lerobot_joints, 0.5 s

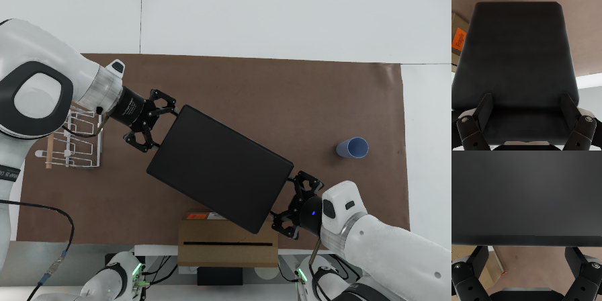R joints 23 -39 3 -142 23 129 -44, 374 -146 325, 24 45 -86, 89 -46 0, 88. L joints -13 10 -3 -88 -42 87 -70, 526 125 325, -31 -62 -72, 88 -47 2, 88. Camera 434 -13 878, 9 0 -100, 2 -100 0
{"right_j1.pos": 22.9, "right_j2.pos": -38.9, "right_j3.pos": 3.5, "right_j4.pos": -142.0, "right_j5.pos": 22.5, "right_j6.pos": 129.4, "right_j7.pos": -44.2, "right_grip.pos": 100, "left_j1.pos": -12.9, "left_j2.pos": 10.4, "left_j3.pos": -3.0, "left_j4.pos": -88.1, "left_j5.pos": -41.6, "left_j6.pos": 87.0, "left_j7.pos": -70.4, "left_grip.pos": 100}

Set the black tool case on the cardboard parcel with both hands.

{"right_j1.pos": 22.4, "right_j2.pos": -38.6, "right_j3.pos": 4.8, "right_j4.pos": -131.9, "right_j5.pos": 21.8, "right_j6.pos": 124.3, "right_j7.pos": -39.5, "right_grip.pos": 100, "left_j1.pos": -13.5, "left_j2.pos": 10.5, "left_j3.pos": -4.3, "left_j4.pos": -78.9, "left_j5.pos": -44.3, "left_j6.pos": 79.2, "left_j7.pos": -77.5, "left_grip.pos": 99}
